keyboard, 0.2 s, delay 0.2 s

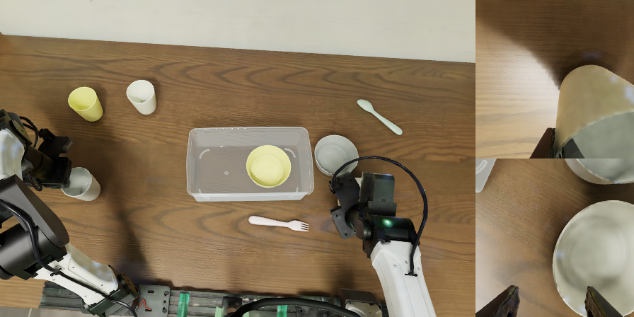R 279 816 193, 4 93 37, 90 -19 40, 46. L -418 829 263, 8 100 -2, 100 -8 -3, 5. Camera 907, 2 93 37, 100 -2 0

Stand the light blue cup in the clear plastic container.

L> d38 r29 w4 k1 q1 l1 x5
